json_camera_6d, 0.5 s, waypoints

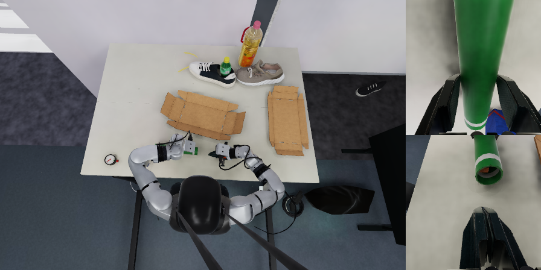R 38 94 977, -87 9 48, 8 -94 32, 0. L -135 68 984, -16 25 95, -8 96 -27, 39. Camera 1000, 2 -33 -95
{"right": {"position": [0.038, 0.094, 0.977], "rotation": [-0.483, -0.316, -0.817, 0.078, -0.944, 0.320], "gripper": 0.000}, "left": {"position": [-0.135, 0.068, 0.984], "rotation": [0.984, 0.120, 0.130, -0.081, 0.960, -0.267], "gripper": 0.039}}

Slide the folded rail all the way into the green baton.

{"right": {"position": [0.076, 0.083, 0.936], "rotation": [-0.488, -0.335, -0.806, 0.093, -0.938, 0.334], "gripper": 0.000}, "left": {"position": [-0.187, 0.020, 0.955], "rotation": [0.984, 0.011, 0.179, 0.009, 0.994, -0.109], "gripper": 0.000}}
